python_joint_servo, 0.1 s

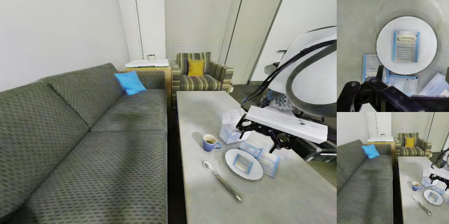R joints 11 65 -1 -100 7 166 58, 576 94 131, 0 0 -100, 82 58 0, 88. Camera 367 457 457, 83 -14 -54, -18 -98 -2
arm.servo_j([0.200, 1.130, -0.026, -1.748, 0.118, 2.890, 1.012])
arm.gripper.move(0.088)

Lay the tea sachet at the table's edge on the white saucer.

finish()
